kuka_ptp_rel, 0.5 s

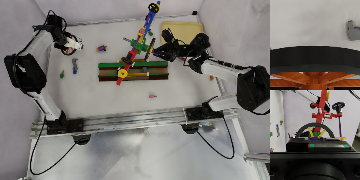R joints 24 80 40 49 -66 92, 248 -121 307, -1 100 7, -11 -7 99, 21. L joints -6 115 95 -46 -9 107, 482 375 135, 43 11 -89, -85 38 -37, 26. Camera -145 5 885, 36 -2 -93, -9 -100 -2

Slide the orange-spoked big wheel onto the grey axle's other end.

R: PTP_REL {A1 -0.03, A2 -0.06, A3 0.05, A4 0.01, A5 0.07, A6 0.11}
R: GRIP(0.0)
L: PTP_REL {A1 -4.06, A2 -15.29, A3 -23.21, A4 30.53, A5 30.35, A6 -5.74}
L: GRIP(0.0)
